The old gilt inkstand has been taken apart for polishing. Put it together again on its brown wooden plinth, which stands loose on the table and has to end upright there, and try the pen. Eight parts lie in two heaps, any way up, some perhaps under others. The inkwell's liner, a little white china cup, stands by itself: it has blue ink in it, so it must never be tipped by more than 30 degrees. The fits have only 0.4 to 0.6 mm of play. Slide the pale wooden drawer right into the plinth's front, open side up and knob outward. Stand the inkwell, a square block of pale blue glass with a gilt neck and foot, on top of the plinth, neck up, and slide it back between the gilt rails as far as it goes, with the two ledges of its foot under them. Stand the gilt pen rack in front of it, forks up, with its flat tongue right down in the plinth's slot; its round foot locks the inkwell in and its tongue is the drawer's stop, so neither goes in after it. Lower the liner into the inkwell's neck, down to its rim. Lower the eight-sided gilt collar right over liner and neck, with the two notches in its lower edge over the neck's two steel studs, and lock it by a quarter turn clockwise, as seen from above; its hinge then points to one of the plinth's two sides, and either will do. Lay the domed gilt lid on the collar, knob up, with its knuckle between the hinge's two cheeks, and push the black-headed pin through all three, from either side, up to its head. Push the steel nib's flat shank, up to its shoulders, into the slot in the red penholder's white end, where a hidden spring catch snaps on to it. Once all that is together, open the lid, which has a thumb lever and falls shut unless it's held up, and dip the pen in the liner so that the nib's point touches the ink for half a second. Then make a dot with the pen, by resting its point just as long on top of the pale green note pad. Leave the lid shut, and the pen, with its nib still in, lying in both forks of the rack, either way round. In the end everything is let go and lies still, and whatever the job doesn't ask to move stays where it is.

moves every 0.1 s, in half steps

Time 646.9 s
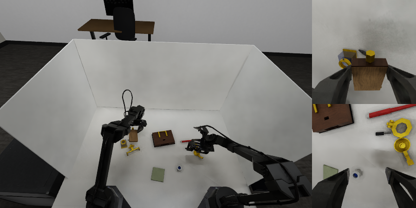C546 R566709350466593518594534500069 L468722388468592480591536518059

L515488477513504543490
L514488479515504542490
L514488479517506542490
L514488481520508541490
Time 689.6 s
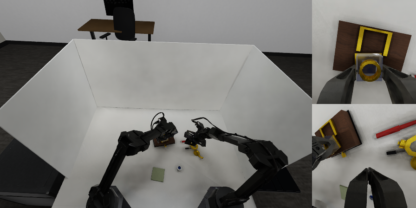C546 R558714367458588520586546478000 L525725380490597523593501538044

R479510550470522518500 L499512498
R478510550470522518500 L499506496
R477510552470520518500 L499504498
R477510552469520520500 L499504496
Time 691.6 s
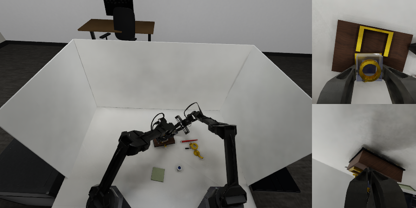C546 R540728397429569484552534422000 L525726380489597523593501537044

R493502504
R493508502
R493506502
R492504500
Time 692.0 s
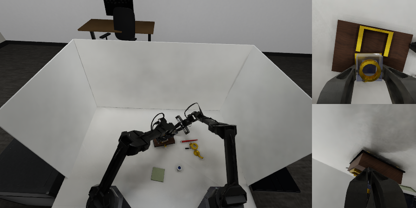C546 R540729398429569485550535421000 L525726380489597523593501537044

R488502499
R488500497
R488500499
R488500497
R488500499
R487500496
R487500496
R487500496
R488500497
R488500497
R487500496
R488498497
R488500497
R488500497
R488500497 L504500501501502502490
R488500497 L506500502
R488500497 L510502501501506502490
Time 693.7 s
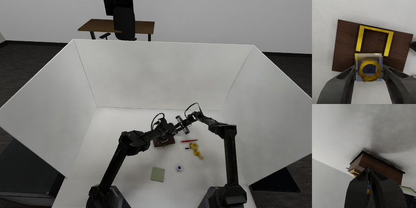C546 R540729398429569486550536421000 L525726380489597523593501538044

R488500497 L513502504499508502490
R488500497 L513502504500506500490
R488500497 L512500501
R488500497 L510502501
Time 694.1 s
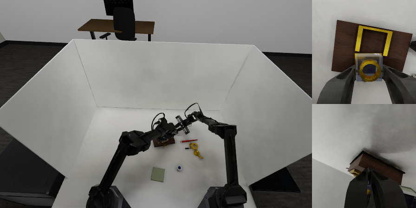C546 R540729398429569486550536421000 L525726380489597523593502537044

R488500497 L510502503
R488500497 L510502503
R488500497 L510502503
R488498497 L508500502
R488500497 L506502500
R488500497 L506502500
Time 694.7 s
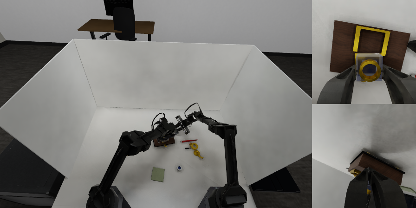C546 R540729398429569486550536421000 L526726380489597524593502536044

R488498497
R488500497
R488500497
R488500497
R488500497
R488498497
R488500497
R488498497
R488500497
R488500497
R488498497
R488498497
R489500495
R488500497
R488498497 L498500499501506502490
R488500497 L498500501501514502490
R488500497 L495500503501518502490
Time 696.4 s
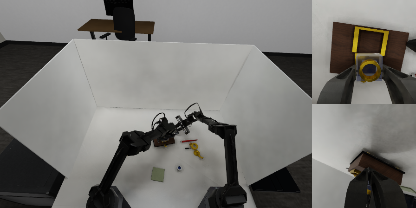C546 R540729398429569486550536421000 L526726381489596524595502532044

R488498497 L495502503500518500490
R488498497 L495500503501518498490
R488500497 L498500501501518498490
R487500494 L496500505500514500490
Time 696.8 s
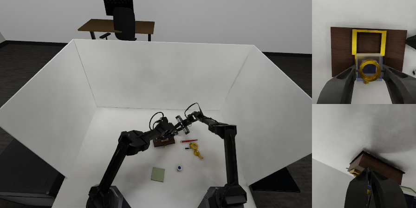C546 R540729398429569486550536421000 L525726381492596525597502523044

R488498497 L496500507500508500490
R488498497 L496500507
R487498496 L498500508
R487500494 L498500508
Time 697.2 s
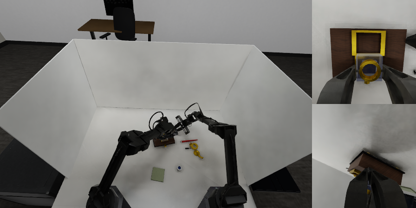C546 R540729398429569486550536421000 L525726381492597525598503521044

R489500495 L496500507
R488498497 L498500506
R489500495 L498500506
R488498497 L498500506
R487498496 L498500506
R487498494 L496502505
R488500497 L498500506
R487500494 L498500506
R487500494 L498500506
R489500495 L498500506
R488498497 L498500506
R488498497 L499500502
R489500495 L501500498499500502490
R489500495 L500500500499500502514
R489500495 L500502500500500500507
R488498497
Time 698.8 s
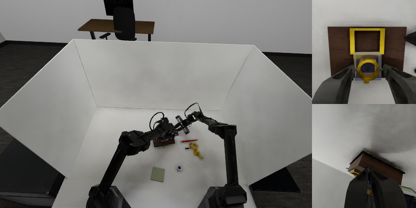C546 R540729398429569486550536421000 L526727381492597525598503520052

R488498497 L496494505
R489500495 L492494506
R489500495 L492494506
R489500495 L492494506
R488498497 L495492488
R489498495 L500492471501500498500
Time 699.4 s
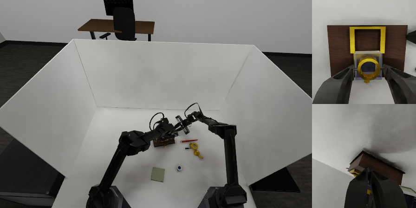C546 R540729398429569486550536421000 L526728379492597524598504520051

R489500495 L503486461503500497500
R491498495 L511484455504500495500
R490498497 L511484468
R491500495 L505488483
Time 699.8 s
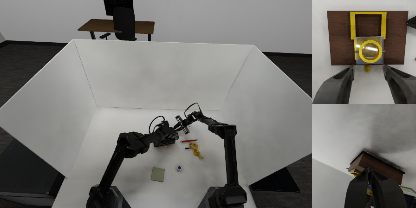C546 R540729398429569486550536421000 L527727373494597525598501520051

R491500495 L501490496501500498475
R491498495 L501492498501500498475
R493498496 L500490500501500498486
R493500496 L500490500
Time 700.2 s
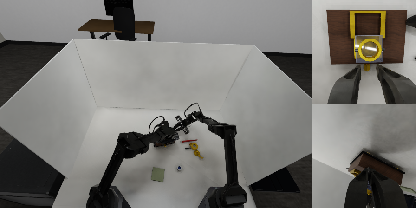C546 R540729398429569486550536421000 L527726373494597525598501520026

R493498496 L499494498
R493500496
R493500496
R493498496 L496500513
